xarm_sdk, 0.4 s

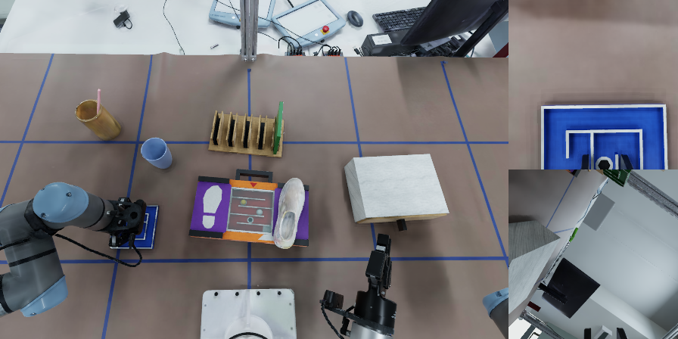R 233 -304 240, 95 -32 0, 18 54 82, 29. L 308 350 24, -1 -5 -100, -100 3 1, 35. Camera 191 -3 820, 35 -2 -94, -2 -100 2
right.set_servo_cartesian([232.9, -304.2, 240.4, 89.7, 35.0, 70.9])
right.set_gripper_position(279)
left.set_servo_cartesian([308.0, 349.6, 24.2, 179.6, -2.9, -91.8])
left.set_gripper_position(344)

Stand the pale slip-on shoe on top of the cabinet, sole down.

right.set_servo_cartesian([232.7, -304.0, 240.4, 89.7, 34.9, 70.9])
right.set_gripper_position(283)
left.set_servo_cartesian([308.6, 348.7, 93.3, 180.0, -2.9, -91.4])
left.set_gripper_position(296)
